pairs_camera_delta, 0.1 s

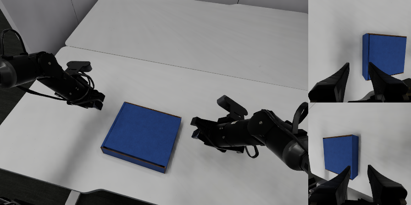R 137 100 624, -41 21 89, 82 51 26, 39. L -193 7 685, 32 42 85, 92 10 -39, 44. Camera 689, 0 -59 -81

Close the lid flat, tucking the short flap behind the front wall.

R: position x=+8 y=+2 z=-2 rotation rx=-0.7 ry=+0.6 rz=+0.3 grip=+1 | L: position x=+0 y=+0 z=+0 grip=-1
